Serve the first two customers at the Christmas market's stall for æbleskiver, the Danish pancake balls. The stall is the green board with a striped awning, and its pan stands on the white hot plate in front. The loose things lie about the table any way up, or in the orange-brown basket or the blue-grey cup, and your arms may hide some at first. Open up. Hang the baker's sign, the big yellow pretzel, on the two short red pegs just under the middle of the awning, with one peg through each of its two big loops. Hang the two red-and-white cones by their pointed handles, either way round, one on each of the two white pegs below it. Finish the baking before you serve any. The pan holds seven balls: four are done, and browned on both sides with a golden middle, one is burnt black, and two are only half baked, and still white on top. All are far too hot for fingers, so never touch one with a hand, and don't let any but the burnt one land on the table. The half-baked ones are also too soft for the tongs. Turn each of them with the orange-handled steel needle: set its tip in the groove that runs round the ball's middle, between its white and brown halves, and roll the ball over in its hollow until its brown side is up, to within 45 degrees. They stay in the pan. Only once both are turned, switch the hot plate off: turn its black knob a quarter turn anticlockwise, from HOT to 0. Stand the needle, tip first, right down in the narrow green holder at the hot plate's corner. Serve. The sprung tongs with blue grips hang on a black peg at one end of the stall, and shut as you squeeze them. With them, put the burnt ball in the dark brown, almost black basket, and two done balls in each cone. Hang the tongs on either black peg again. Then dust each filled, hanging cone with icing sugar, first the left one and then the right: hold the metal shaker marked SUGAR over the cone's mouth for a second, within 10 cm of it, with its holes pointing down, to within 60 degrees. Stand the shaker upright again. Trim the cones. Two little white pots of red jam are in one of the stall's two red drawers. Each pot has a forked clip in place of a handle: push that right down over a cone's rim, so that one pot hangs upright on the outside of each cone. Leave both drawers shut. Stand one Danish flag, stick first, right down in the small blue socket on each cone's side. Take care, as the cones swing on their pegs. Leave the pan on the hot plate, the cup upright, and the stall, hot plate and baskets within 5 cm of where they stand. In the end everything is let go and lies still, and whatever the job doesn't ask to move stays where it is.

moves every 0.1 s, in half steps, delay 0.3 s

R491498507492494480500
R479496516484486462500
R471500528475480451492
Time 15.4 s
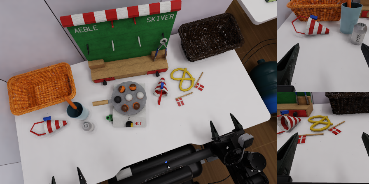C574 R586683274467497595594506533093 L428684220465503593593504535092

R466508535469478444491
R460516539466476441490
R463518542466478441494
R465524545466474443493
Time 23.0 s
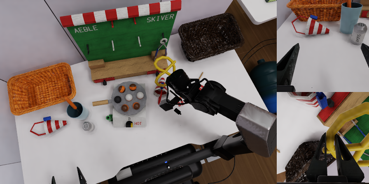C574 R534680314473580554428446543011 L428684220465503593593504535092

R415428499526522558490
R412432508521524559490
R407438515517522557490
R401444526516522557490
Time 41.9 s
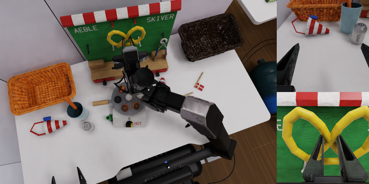C574 R488631339482483597598499518017 L428684220465503593593504535092

R488512528
R492510523
R496514518
R495516513
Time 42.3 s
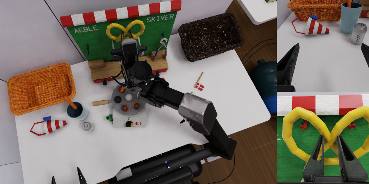C574 R487629343485483597599501516017 L428684220465503593593504535092

R495512509
R497510509
R497510508
R497512508
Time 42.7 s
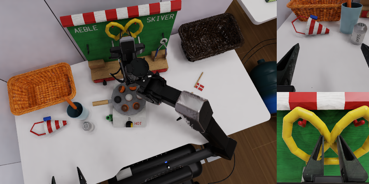C574 R486632347485484598599500515017 L428684220465503593593504535092

R499508504
R499504502
hold
hold
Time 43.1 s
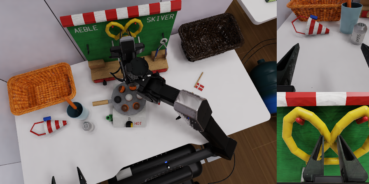C574 R486633348485484597599500515017 L428684220465503593593504535092

R498502499500500500516
R498502499500500500516
R498500499500500500512
R500500500
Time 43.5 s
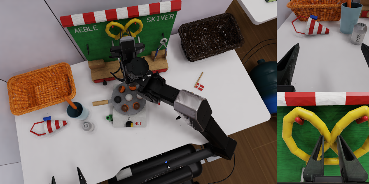C574 R486634348485483597599500515018 L428684220465503593593504535092

hold
hold
hold
R502502490
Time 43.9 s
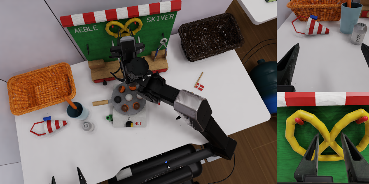C574 R486634348485483597599501515031 L428684220465503593593504535092

R504504478
R506506460
R508498443
R510494444
R513492454
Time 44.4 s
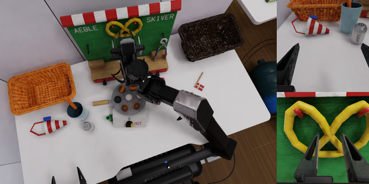C574 R486636347485484598599500515031 L428684220465503593593504535092

R510490474
R506492489
R503494497
hold
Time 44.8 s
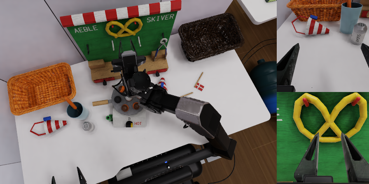C574 R487637338485484597599500516031 L428684220465503593593504535092

hold
hold
hold
hold
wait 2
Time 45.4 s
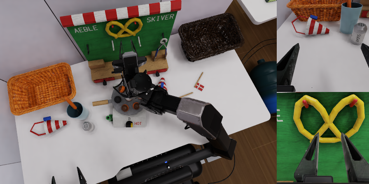C574 R488637337485483597599501516031 L428684220465503593593504535092

R503510492499490480500 L486500508489492483500
R506520489495482460500 L475500516479482465500
R518524485493478449507 L464502527470476455500
R529520485494478447507 L458508534465470449500
R537526481492476446508 L457512542462470448500
R539532480492474446505 L453512547462466448500
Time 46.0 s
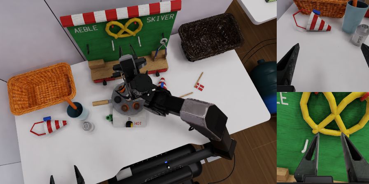C574 R487641335473490596595481525033 L425684222459515590590491542092

R544534478492474446507 L462510558463468450500
R548536479492474446505 L457510561462464452500
R551538476492474446507 L461508571461464454500
R556540476489474447505 L457508576463458457500
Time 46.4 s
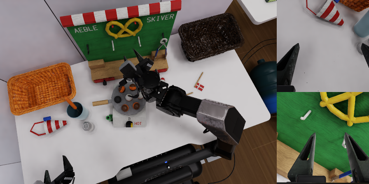C574 R492650331455510589573447543043 L416683229451547574571471565092

R556542474489470447507 L462510586463458461500
R560540475489470447505 L465512591462456463500
R563538474488468451508 L466522592462454465500
R562536471490466452506 L464530593462452469500
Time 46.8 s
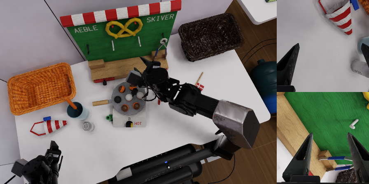C574 R500660326447536577536428559051 L409682241453575547538469587092

R563534474489464454508 L462550586463450472500
R561536473489460455506 L461566579465448474500
R559538479490460458509 L465570555469458480500
R555540477490458458506 L469566540476468485500
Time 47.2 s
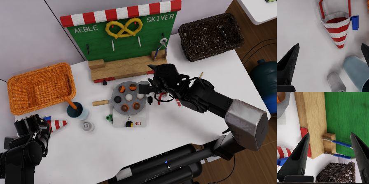C574 R512669319448562559490427568061 L402683257462591515498483599092

R549546482491454461509 L483544517486482491500
R543552486491452465506 L492522510495496496500
R539568493491450467512 L499506502
R534578493493448468509
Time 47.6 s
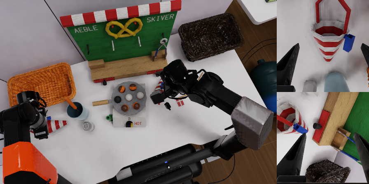C574 R523677314455580539447441561071 L397693266473596491471501596092

R525572496494458475505
R518562496494470483500
R509536499495486492500
R504516501
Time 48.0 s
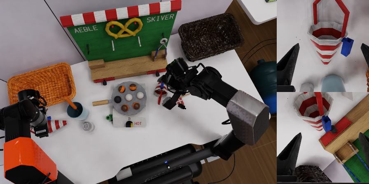C574 R530686312462589524419455538084 L396694267474596490470502595092

R499506502
hold
hold
L499522497
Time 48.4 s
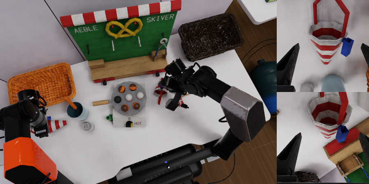C574 R532694312467593516411463528084 L396694267474596490470502595092

L496538494502500501500
L497542490
L498524493502502501500
L497516497
L497516497
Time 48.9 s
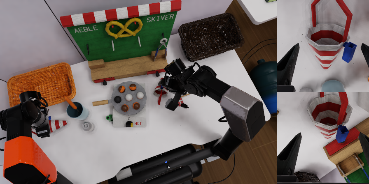C574 R532694312467593516411463528084 L395699267474596490470502595092

L495518496
L497516497
L496514499
L496514499
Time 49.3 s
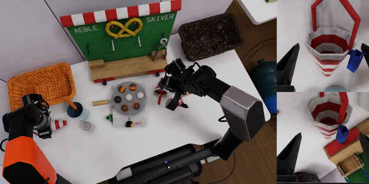C574 R532694312467593516411463528084 L395703266473596491471501596092

L496514499
L496514499
L498508499
L500504500
